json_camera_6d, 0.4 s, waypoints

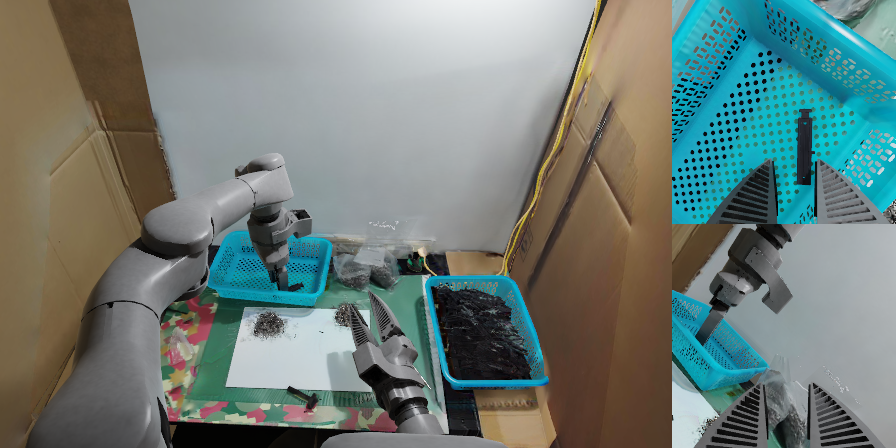R 57 164 949, -26 -60 76, 74 -63 -24, 40. L -140 146 1131, 1 70 71, 50 62 -61, 38. Camera 878, 0 -76 -65
{"right": {"position": [0.057, 0.164, 0.949], "rotation": [-0.624, -0.493, -0.606, 0.736, -0.631, -0.245], "gripper": 0.040}, "left": {"position": [-0.140, 0.146, 1.131], "rotation": [0.865, -0.362, 0.347, 0.502, 0.615, -0.608], "gripper": 0.038}}

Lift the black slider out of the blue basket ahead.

{"right": {"position": [0.057, 0.164, 0.949], "rotation": [-0.625, -0.493, -0.606, 0.736, -0.631, -0.245], "gripper": 0.040}, "left": {"position": [-0.139, 0.151, 1.136], "rotation": [0.865, -0.362, 0.348, 0.502, 0.614, -0.609], "gripper": 0.038}}
